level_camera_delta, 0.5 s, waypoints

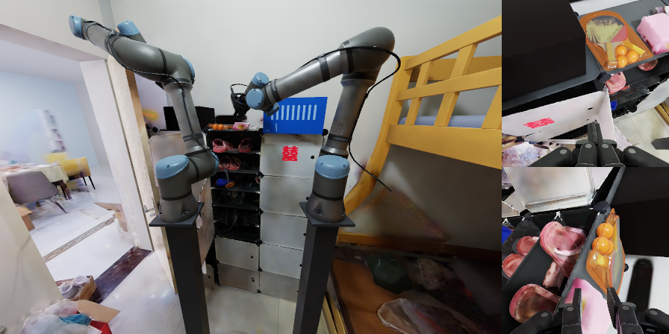R -94 -11 1029, -48 52 70, -29 -85 44, 30. L -467 -140 1001, 31 81 50, 85 0 -53, 0. Camera 387, 0 30 95, 100 0 0

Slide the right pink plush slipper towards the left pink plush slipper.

R577425435478494504534 L500500500500500500501
